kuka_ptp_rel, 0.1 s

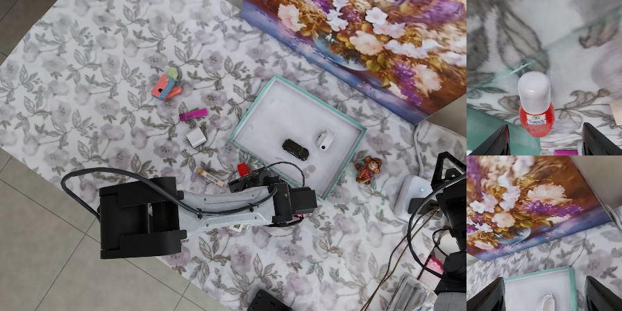R joints -20 88 66 -11 -39 24, 443 -278 250, 83 37 -42, 1 -76 -65, 58. L joints -51 111 69 -57 -26 71, 246 41 38, 26 38 -89, -83 56 0, 53. Camera 161 21 769, 16 11 -98, 53 -85 -1

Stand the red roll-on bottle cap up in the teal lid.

L: PTP_REL {A1 0.19, A2 0.14, A3 -0.48, A4 0.73, A5 -0.04, A6 0.26}
L: GRIP(52.9)
